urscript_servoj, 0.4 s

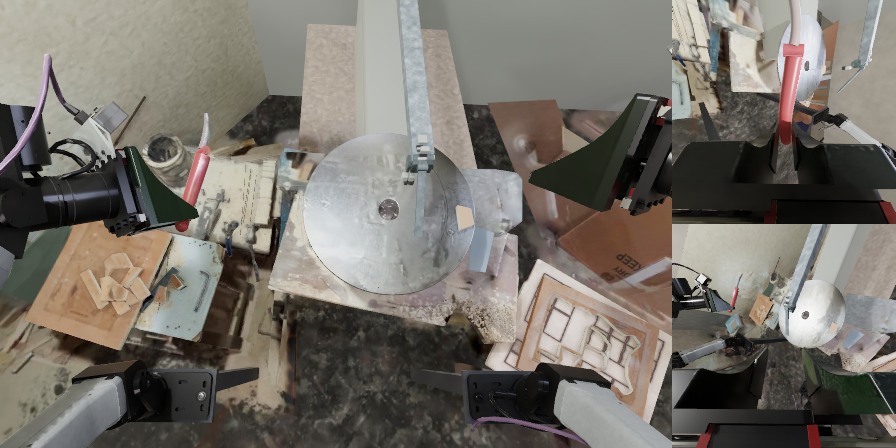R joints -8 68 87 -68 -43 3, 248 -223 749, 57 61 -55, 31 -78 -55, 54. L joints 8 69 59 -53 43 -12, 249 221 611, 42 -63 -66, -1 -73 68, 19. Camera 61 16 1135, 31 -1 -95, 1 -100 1
servoj([-0.1340, 1.1790, 1.5188, -1.1868, -0.7537, 0.0538]) # right
rq_move(98) # right
servoj([0.1362, 1.2100, 1.0274, -0.9211, 0.7443, -0.2116]) # left
rq_move(200) # left

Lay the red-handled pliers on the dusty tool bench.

servoj([-0.3017, 1.2066, 1.5872, -1.3421, -0.4054, -0.4117]) # right
servoj([0.0986, 1.4795, 0.7972, -0.4014, 0.3933, -0.0700]) # left
rq_move(255) # left
